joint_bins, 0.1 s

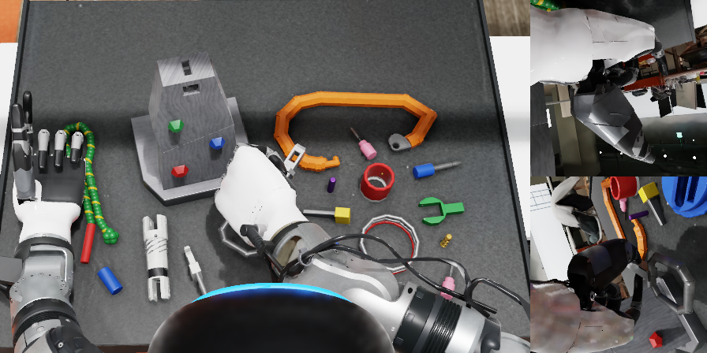R joints -40 -28 56 -6 -92 3 39, 343 -17 66, 48 -27 -83, 52 85 2, 13, tips 5 87 180, -5 117 177, -14 82 116, -32 84 115, -51 89 116. L joints -40 12 54 70 -46 11 -32, 434 262 117, 77 15 62, -61 -15 78, 95, tips -2 -38 184, -9 -153 179, -21 -81 116, -38 -83 114, -56 -87 113. Camera 2 17 861, 42 -3 -91, -1 -100 3

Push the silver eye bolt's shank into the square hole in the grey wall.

128 122 127 115 131 125 133 0 128 128 128 128 128 128 128 128 128 128 128 128 128 128 128 134 124 124 111 130 130 132 235 128 128 128 128 128 128 128 128 128 128 128 128 128 128 128
